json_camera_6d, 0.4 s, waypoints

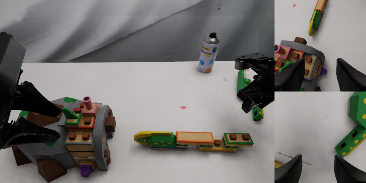R 326 39 512, -2 69 72, 95 -22 23, 43. L -145 51 304, 63 39 67, 23 73 -64, 43. Camera 471, -5 -73 -68
{"right": {"position": [0.326, 0.039, 0.512], "rotation": [-0.321, -0.686, 0.653, 0.947, -0.220, 0.234], "gripper": 0.043}, "left": {"position": [-0.145, 0.051, 0.304], "rotation": [0.740, -0.560, -0.372, 0.229, 0.730, -0.644], "gripper": 0.043}}

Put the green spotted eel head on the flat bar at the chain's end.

{"right": {"position": [0.378, 0.020, 0.538], "rotation": [0.220, -0.717, 0.661, 0.975, 0.193, -0.115], "gripper": 0.044}, "left": {"position": [-0.145, 0.051, 0.304], "rotation": [0.741, -0.560, -0.372, 0.229, 0.730, -0.644], "gripper": 0.044}}
